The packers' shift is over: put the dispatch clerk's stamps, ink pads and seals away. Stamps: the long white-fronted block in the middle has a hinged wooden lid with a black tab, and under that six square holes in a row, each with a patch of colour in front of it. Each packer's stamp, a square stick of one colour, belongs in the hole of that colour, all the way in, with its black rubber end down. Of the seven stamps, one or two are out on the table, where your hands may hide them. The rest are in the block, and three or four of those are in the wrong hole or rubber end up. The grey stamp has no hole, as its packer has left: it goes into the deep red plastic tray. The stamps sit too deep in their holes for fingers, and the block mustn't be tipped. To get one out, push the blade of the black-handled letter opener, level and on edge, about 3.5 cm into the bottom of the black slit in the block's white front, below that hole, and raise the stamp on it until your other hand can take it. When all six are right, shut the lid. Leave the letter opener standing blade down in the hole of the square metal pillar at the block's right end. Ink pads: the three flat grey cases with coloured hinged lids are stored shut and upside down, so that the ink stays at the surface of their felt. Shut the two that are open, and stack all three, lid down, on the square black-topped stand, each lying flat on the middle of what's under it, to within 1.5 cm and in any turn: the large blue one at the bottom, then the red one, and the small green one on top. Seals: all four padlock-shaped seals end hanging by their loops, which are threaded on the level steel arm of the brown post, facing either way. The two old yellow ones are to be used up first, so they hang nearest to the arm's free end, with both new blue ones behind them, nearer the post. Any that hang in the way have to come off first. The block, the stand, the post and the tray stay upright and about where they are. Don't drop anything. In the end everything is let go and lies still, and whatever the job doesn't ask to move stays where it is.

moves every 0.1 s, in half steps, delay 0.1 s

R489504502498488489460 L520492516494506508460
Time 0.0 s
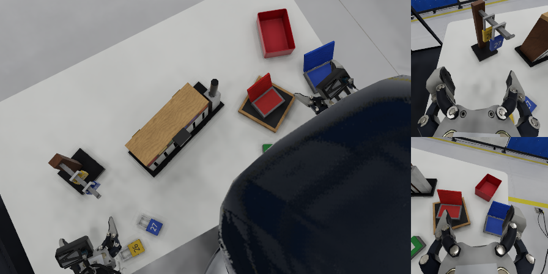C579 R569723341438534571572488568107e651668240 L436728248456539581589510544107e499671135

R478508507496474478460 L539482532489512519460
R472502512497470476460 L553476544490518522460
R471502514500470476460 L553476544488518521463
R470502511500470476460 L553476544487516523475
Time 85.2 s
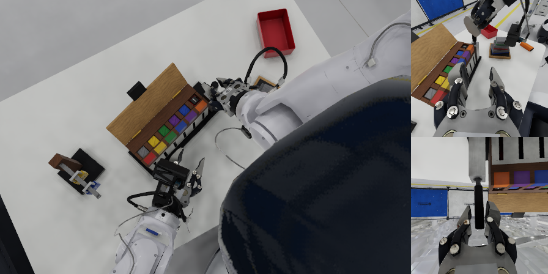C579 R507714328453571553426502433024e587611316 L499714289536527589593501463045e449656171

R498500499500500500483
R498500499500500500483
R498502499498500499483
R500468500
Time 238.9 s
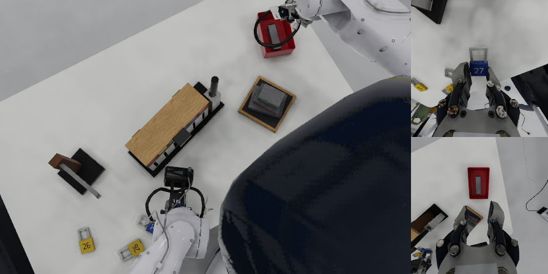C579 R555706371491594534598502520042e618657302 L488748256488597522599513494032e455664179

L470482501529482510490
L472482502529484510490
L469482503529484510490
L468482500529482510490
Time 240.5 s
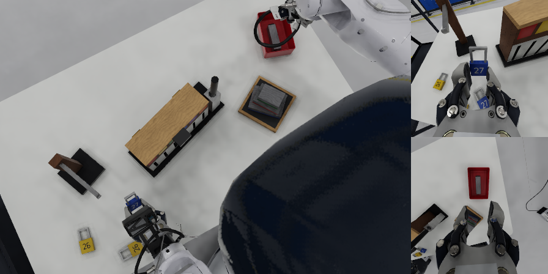C579 R555706371491594534598502520042e618657302 L461732261438536570578518559032e479673149

L458490493528476509490
L462490496525480510490
L470490498523484509490
L475494497518486505490e560516519
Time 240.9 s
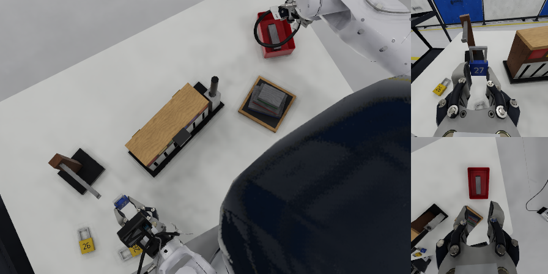C579 R555706371491594534598502520042e618657302 L455729261427516567569510572032e495679150

L484498499509492501490e548510511
L485498494508492503490
L481494496511492505490
L483496500512492504490
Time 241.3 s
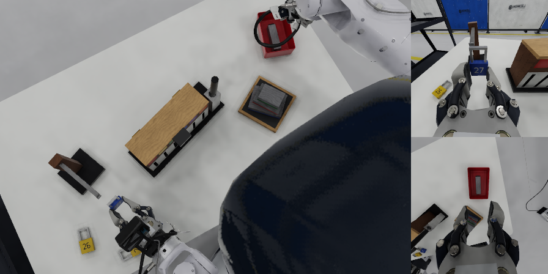C579 R555706371491594534598502520042e618657302 L452728261423508564564506576032e504681153

L480492501512492504490
L483494500512492504490e529508522
L488496499508494503490e523506516
L492500497
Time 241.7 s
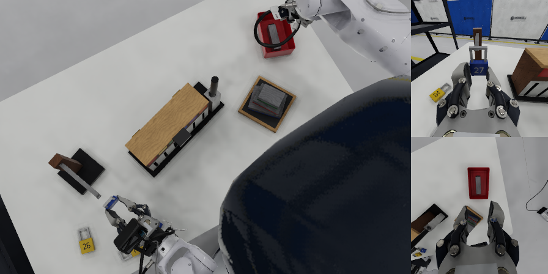C579 R555706371491594534598502520042e618657302 L450727261421501561561501579032e507682156

L493498500
L494498501
L496498499
hold
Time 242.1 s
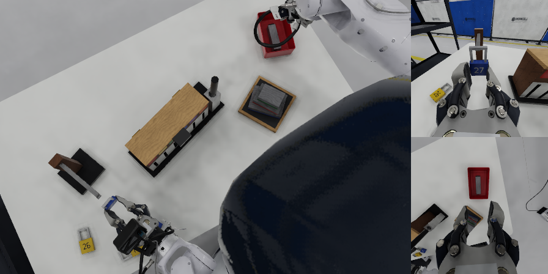C579 R555706371491594534598502520042e618657302 L449727261420500560560501580032e508683157

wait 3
L483498510
L466496521498500499490
L457496527
L459498528
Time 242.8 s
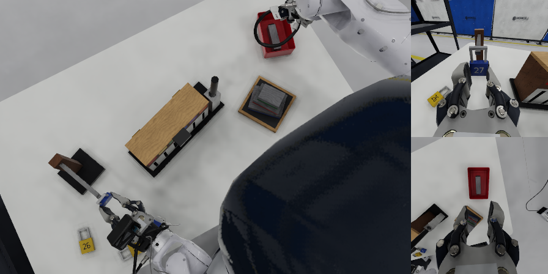C579 R555706371491594534598502520042e618657302 L445726264420501560560500580032e506683159

L461500529
L462498527
L474498516
L478500511
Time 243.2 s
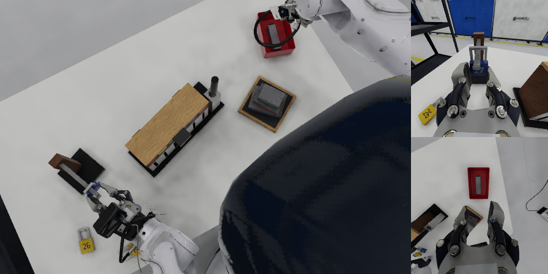C579 R555706371491594534598502520042e618657302 L438726269420501560560500580032e502684165

L479504512
L478500514
L483500510
L488500506
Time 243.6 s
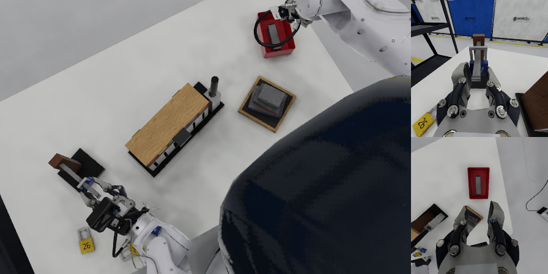C579 R555706371491594534598502520042e618657302 L434726272420501560560500580032e500685167

L492508502
L494514501
L496516502
L498512503
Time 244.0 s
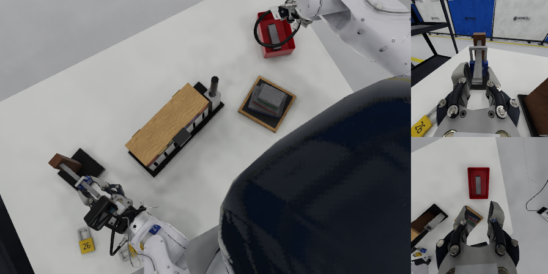C579 R555706371491594534598502520042e618657302 L433728272420501560560501580032e499685169

L497506501500500500522
L498502499500500500522
L500500500500500500519
L500502500500500500507
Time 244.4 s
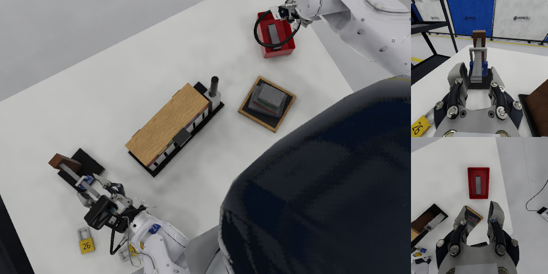C579 R555706371491594534598502520042e618657302 L432729273420501560560501580048e499685170

hold
hold
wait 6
L521500483
L543500466
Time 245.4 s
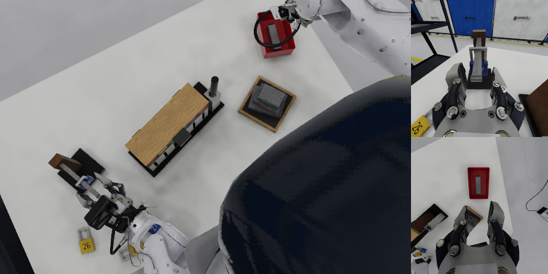C579 R555706371491594534598502520042e618657302 L433729272420501560560501580052e500685169

L556502458
L559500460
L559504460497502493500
L558506462494500488500
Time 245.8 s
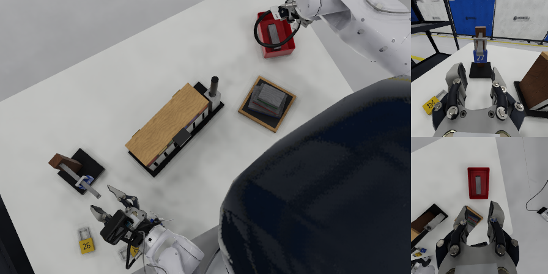C579 R555706371491594534598502520042e618657302 L444729263420503559559500580052e506683160

L546508471488498479500
L537512482483496471500
L531506487482496470500e519488469
L531506487483496469500e521490476
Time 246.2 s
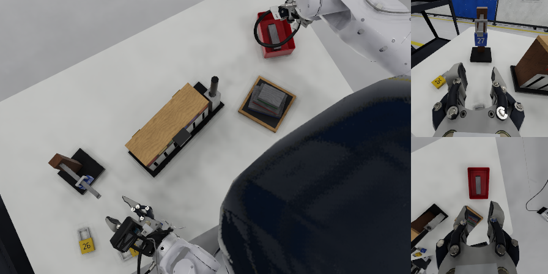C579 R555706371491594534598502520042e618657302 L451733258420522556557499582052e508681153

L525508481483494469500
L526506484483496469500
L528506488483496469500e513496492
L530506489483496469500e524498500
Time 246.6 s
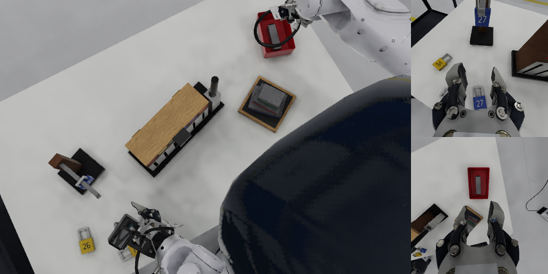C579 R555706371491594534598502520042e618657302 L457736255427549548554498584052e509680150

L526508484483492469500
L521506483483492471500
L525504488484496470500e510504514
L527506489483496469500e521506519
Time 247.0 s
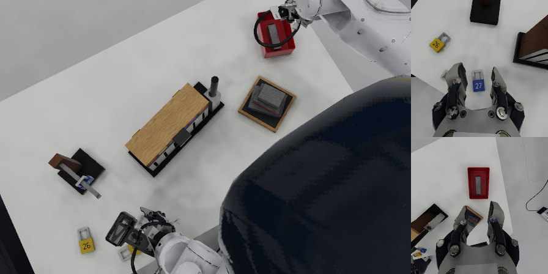C579 R555706371491594534598502520042e618657302 L463739251440571536549498587052e511680151

L525508485483492469500
L521506488483494469500
L520504489485496473500e514510532
L511502491488496479500e533508533
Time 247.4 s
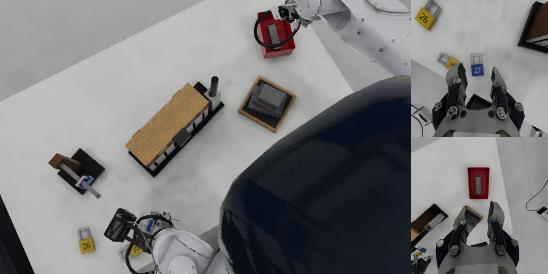C579 R555706371491594534598502520042e618657302 L470742248458588523546499589052e511682155

L516506491489494480500
L502502497494496491500
L505502496496498492500e533502523
L510504492492498487500e543500530
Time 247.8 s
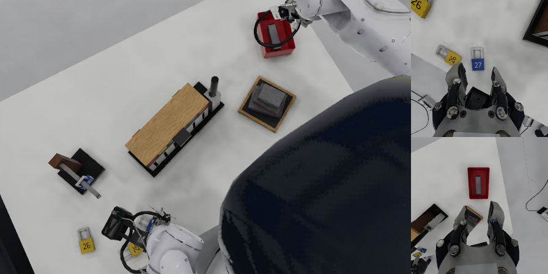C579 R555706371491594534598502520042e618657302 L472743247468593516544499590052e515683160

L514508490491494484500
L508506491492496487500
L509504494492498490500
Le522498520
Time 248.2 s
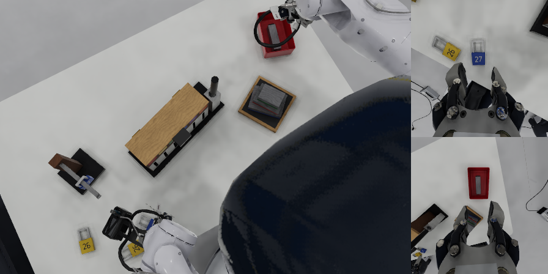C579 R555706371491594534598502520042e618657302 L475744245477597510542501591052e520683165

Le526498515
hold
L498502496
hold
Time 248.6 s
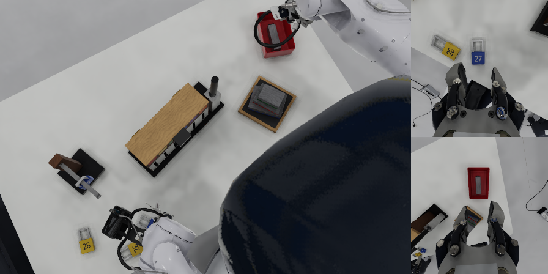C579 R555706371491594534598502520042e618657302 L475744245478597509542501591052e522683167

hold
L496524499
L493546500
L490556500
L488554504e507502522
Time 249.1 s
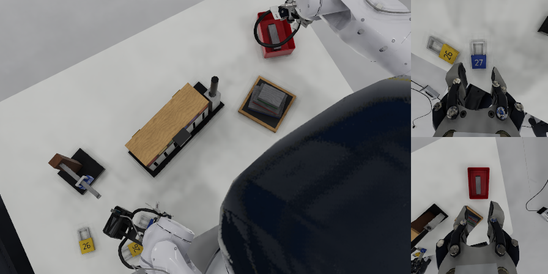C579 R555706371491594534598502520042e618657302 L474750245478597509542501591052e522683168

L493532503499498497460e509500516
L502510501499498497460
L501500503502500501460
L501500503500500500469
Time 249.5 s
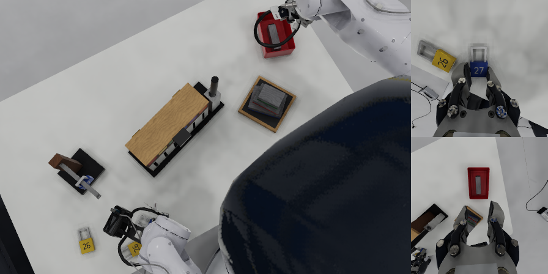C579 R555706371491594534598502520042e618657302 L472756245478597509541501591033e522684170

L503500502501500498469
L503498502500500500469
L498474503503502507490
L493452507508502513490
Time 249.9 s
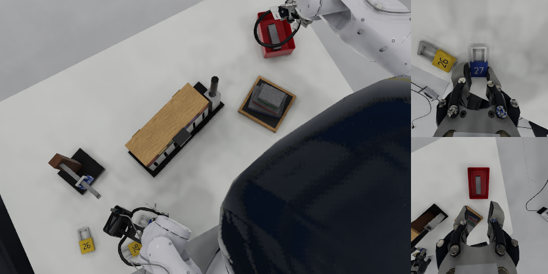C579 R555706371491594534598502520042e618657302 L472755245478597509542501591033e523683169

L485454511516504523490
L479468512518506530490
L484478509517506531490
L483478510517506531490
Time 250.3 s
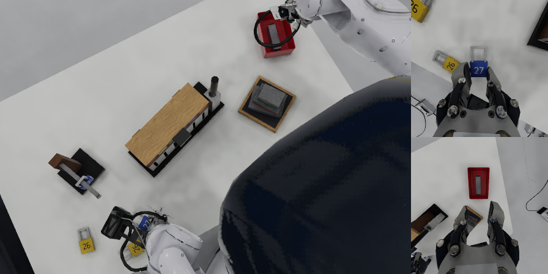C579 R555706371491594534598502520042e618657302 L468747248461590520544499590033e527682164

L485480511518506530490
L482480512519506532490
L486482510517506531490
L487484508517506529490
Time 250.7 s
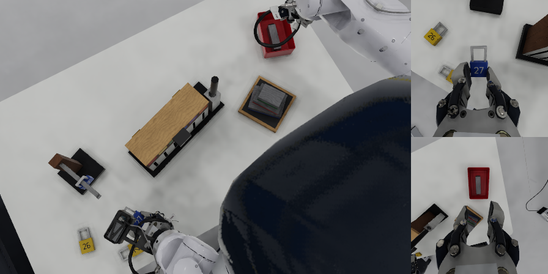C579 R555706371491594534598502520042e618657302 L464741251441574534547497588033e530679158

L484484509517506531490
L483484510517506531490
L486486510516506530490
L483484510516506530490
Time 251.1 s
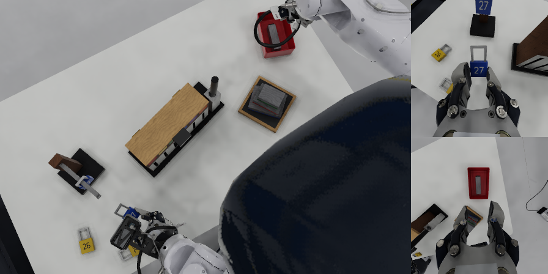C579 R555706371491594534598502520042e618657302 L459736254426549547552497585033e532677155

L483486507516506530490
L480486508517506531490
L479486510517506531490
L479484510516504533490
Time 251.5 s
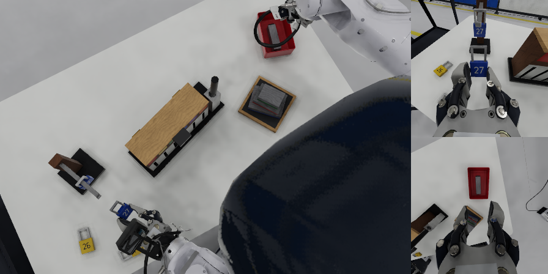C579 R555706371491594534598502520042e618657302 L456732256420527554556498583033e531678156

L478484511516504533490
L478484511517506531490
L478484511517506531490
L476484510517504531490
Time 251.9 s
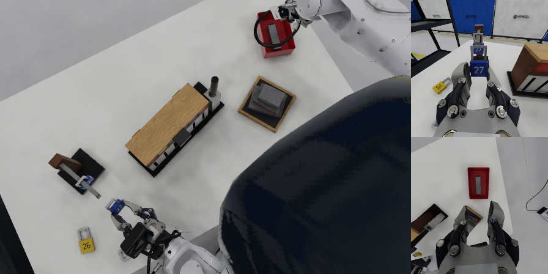C579 R555706371491594534598502520042e618657302 L452727259419499559559501581033e527681161

L484494506510502517490
L492502502
hold
hold
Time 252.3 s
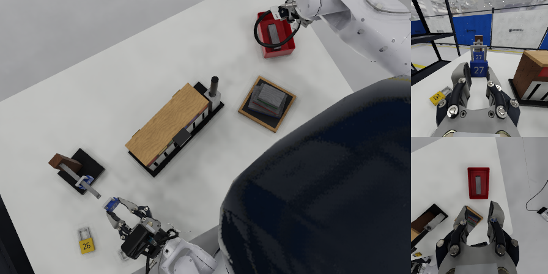C579 R555706371491594534598502520042e618657302 L450726260421487560560502580033e523683166

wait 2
L479498512
L461498524
L452496530
L459500528
L473500518
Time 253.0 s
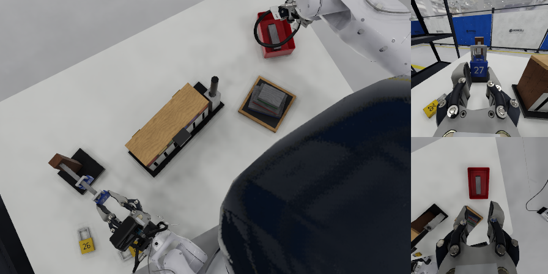C579 R555706371491594534598502520042e618657302 L443725264421487560560502580033e519684170

L480500515
L480502515
L478500514
L482500512
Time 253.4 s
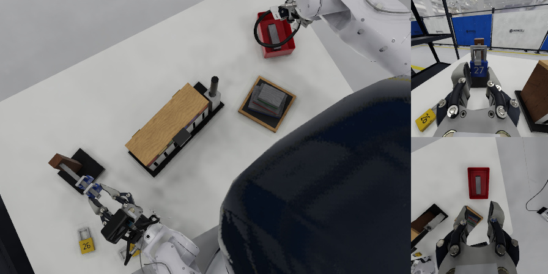C579 R555706371491594534598502520042e618657302 L438725268421487560560502580033e515685173

L487502508
L492506504
L495512504
L495514504
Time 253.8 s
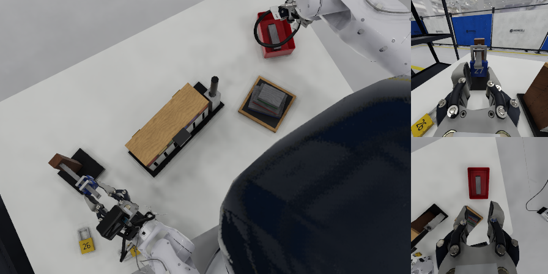C579 R555706371491594534598502520042e618657302 L436726269421487560560502580033e514685175

L496514502
L497510501500498500521
L499504502500498500521
L502500501500500500518
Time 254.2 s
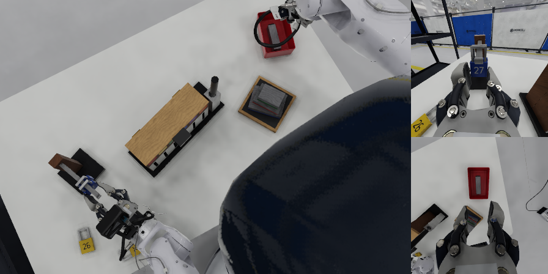C579 R555706371491594534598502520042e618657302 L436728270421487560560502580039e512686177

L502500501500500500507
hold
hold
hold
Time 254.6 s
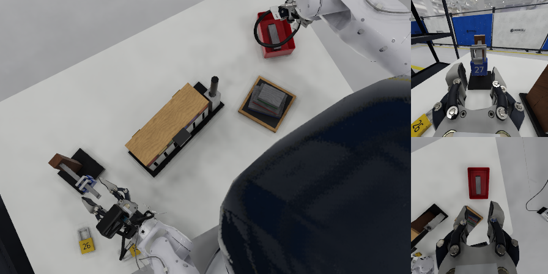C579 R555706371491594534598502520042e618657302 L436728270421487559560502580052e513686177

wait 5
L521500483
L542500468
L554504460
L556502461
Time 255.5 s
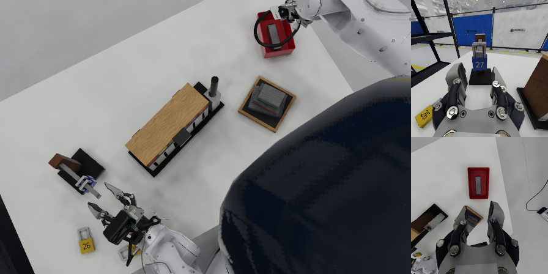C579 R555706371491594534598502520042e618657302 L441728266421487559559502580052e516685173

L535506463488504492500
L513510467478508482500
L493502468474510482500
L488502475472512481500
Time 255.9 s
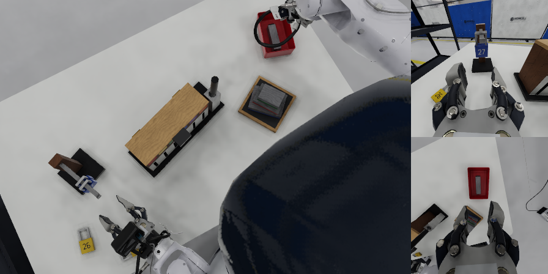C579 R555706371491594534598502520042e618657302 L446731258422501562562506578052e521682162

L486502478474512482500
L485500480474512482500
L486502478474512482500
L484500477474512482500
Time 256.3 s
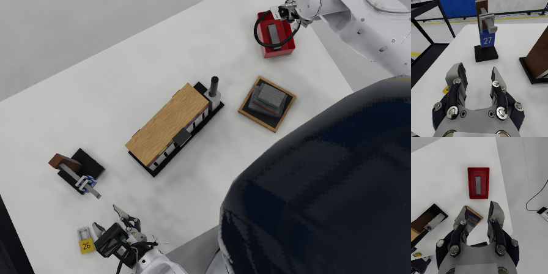C579 R555706371491594534598502520042e618657302 L444734253429527566570511571052e517679149

L483504476472512481500
L479502478474510482500
L479502478474510482500
L481502478474512482500
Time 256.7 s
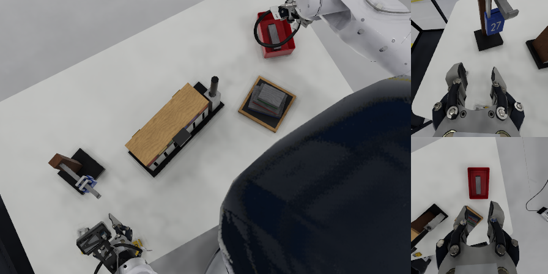C579 R555706371491594534598502520042e618657302 L441737248441551562577514562052e510676143

L480502476472512481500
L478500480472510481500
L476498481474510482500
L478502480475510483500
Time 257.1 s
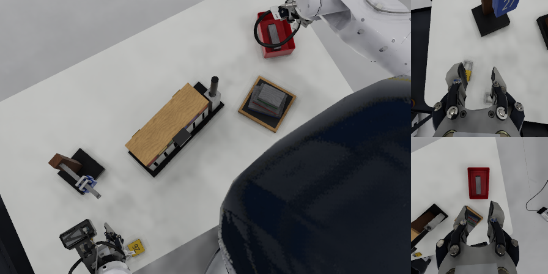C579 R555706371491594534598502520042e618657302 L438739243456572553584513553052e500675141

L476502479473510483500
L477504477472512481500
L476504479474512482500
L474506477471510482500
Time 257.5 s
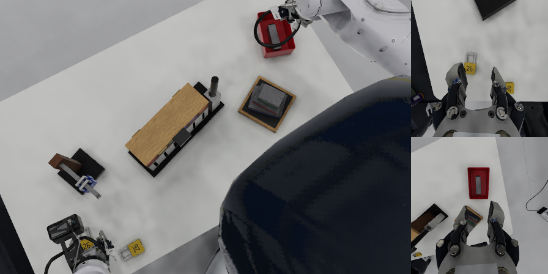C579 R555706371491594534598502520042e618657302 L435741238472587540590509543052e489674144

L478506480474510482500
L481504485480508486500
L486506485482506490500
L495504494490504493500
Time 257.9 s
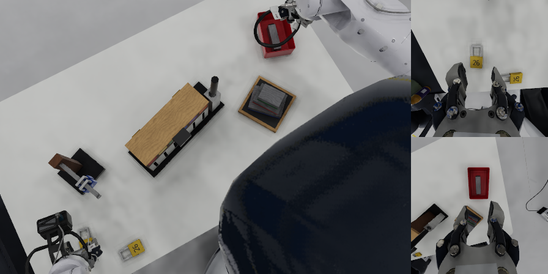C579 R555706371491594534598502520042e618657302 L432743233485596525593505537052e480674149

L495502494492504494500e468486507
L495506487487506491500e460482509
L489504485484506491500
L491504489485506490500
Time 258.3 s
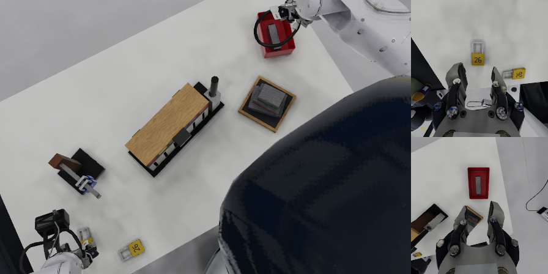C579 R555706371491594534598502520042e618657302 L431743231491598517594502534052e474672152

L493504493490504493500
L495502497e478486497
Le484486491
L498500496
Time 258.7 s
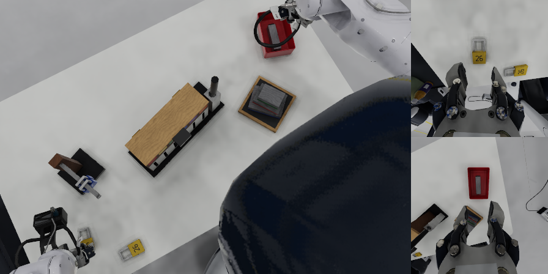C579 R555706371491594534598502520042e618657302 L430744231496599512595500532052e470671155

hold
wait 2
L501522503
L501544506
L507558507
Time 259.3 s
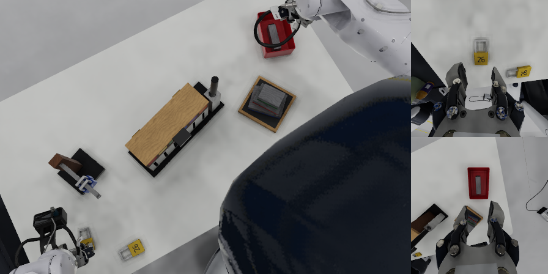C579 R555706371491594534598502520042e618657302 L429747231495599512595501531052e469671155

L506558509500502500500
L504534505500502500460e494500508
L504510501500500500460e492494502
L498500499500500500460
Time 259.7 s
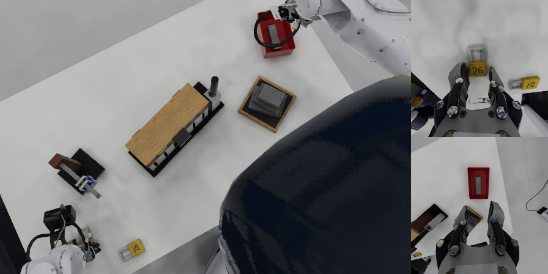C579 R555706371491594534598502520042e618657302 L430756232495599512595501531037e470672158

L500500500500500500470
L500500500500500500470
L500500500500500500470
L506476502507498505490
L513452502512496508490
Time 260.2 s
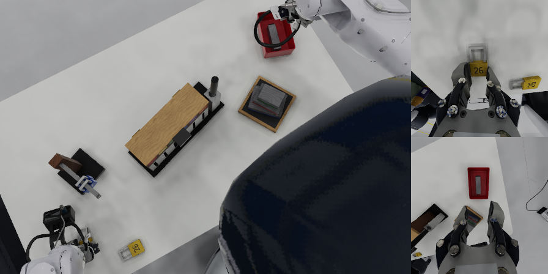C579 R555706371491594534598502520042e618657302 L430755232494599513595501531032e470671156

L520454502521494515490
L528468502530490520490
L538480494530490520490
L538482497530490520490
